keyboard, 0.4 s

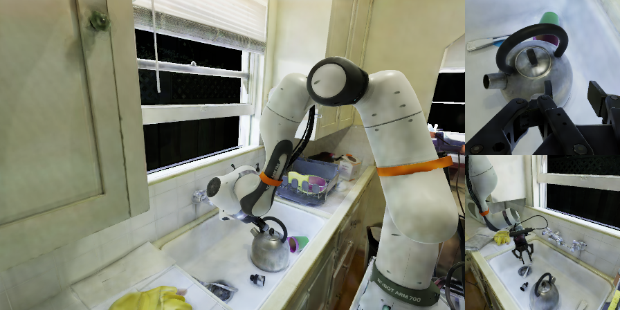R 139 535 821, 57 69 45, 57 7 -82, 43. Camera 621, 1 28 96, 100 -2 0

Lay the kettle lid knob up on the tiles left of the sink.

> d19 f42 w37 i3 q13 l7 x6
